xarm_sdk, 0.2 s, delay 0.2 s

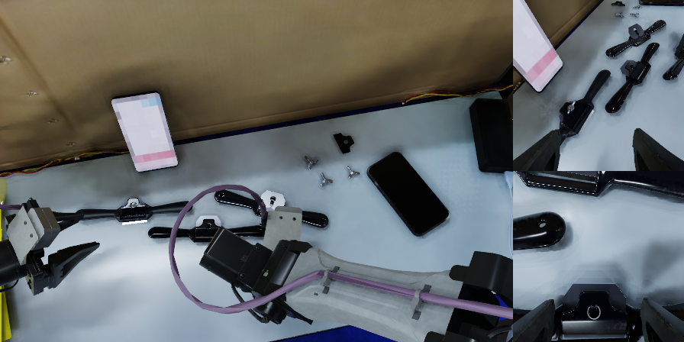R 261 -14 22, 35 -13 -93, -30 -95 2, 58. L 344 272 110, 35 -83 -44, -92 -40 1, 49. Camera 112 50 739, 41 -8 -91, -19 -98 0
right.set_servo_cartesian([261.2, -14.3, 22.1, 179.0, -21.9, -16.8])
right.set_gripper_position(546)
left.set_servo_cartesian([344.4, 272.0, 110.3, 179.1, -64.2, -65.8])
left.set_gripper_position(469)

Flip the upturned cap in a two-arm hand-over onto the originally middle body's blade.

right.set_servo_cartesian([268.2, -15.0, 38.6, 179.2, -22.0, -16.8])
right.set_gripper_position(551)
left.set_servo_cartesian([344.4, 272.0, 110.3, 178.7, -64.2, -65.5])
